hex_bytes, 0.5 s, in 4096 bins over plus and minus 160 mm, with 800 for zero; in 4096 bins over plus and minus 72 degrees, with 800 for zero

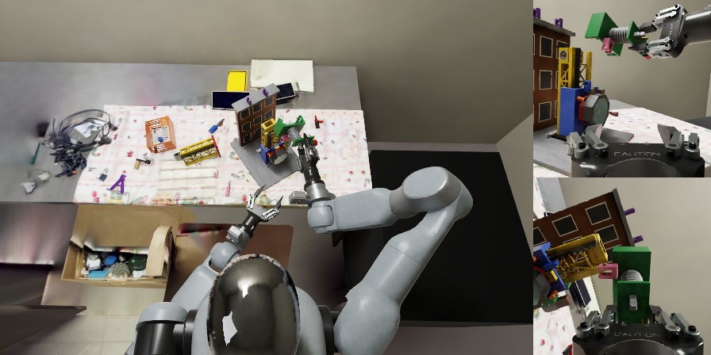R 120 982 607, -16 4 99, 32 -94 9, 40. L 22 1130 476, 56 2 83, 83 -6 -56, 77. Camera 1221, 0 90 43, 100 0 0

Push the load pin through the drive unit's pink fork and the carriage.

9397FA8997EF8976D8FFF8008008008008008003BB
